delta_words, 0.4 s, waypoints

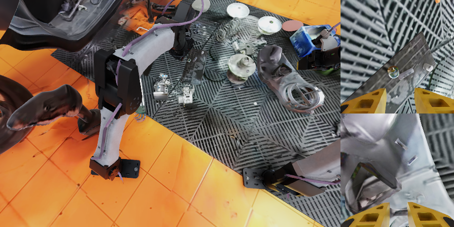R 565 464 358, -5 94 32, 100 6 -2, 17. L 57 477 468, 27 84 47, 64 -53 56, 28. Camera 565, -3 95 31, 100 3 0

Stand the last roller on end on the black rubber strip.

R right 20 down 1 cw 3 tipright 3 close 17 L right 5 down 20 near 4 tipnear 3 ccw 4 tipleft 1 close 1
